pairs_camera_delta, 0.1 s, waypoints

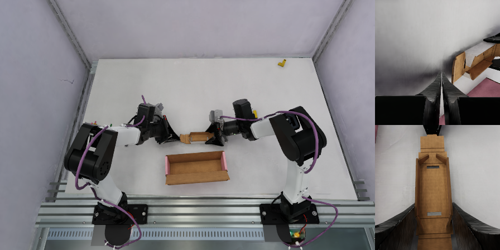R 82 51 1039, -92 20 33, -1 -87 50, 45. L -45 52 1045, 64 -1 77, 71 -38 -59, 0. Camera 946, -4 -50 -87

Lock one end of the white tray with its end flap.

R: position x=+0 y=+3 z=+0 rotation rx=+0.2 ry=+1.2 rz=-0.7 grip=-11 | L: position x=+19 y=-3 z=-9 rotation rx=-0.1 ry=+6.8 rz=-3.3 grip=+13
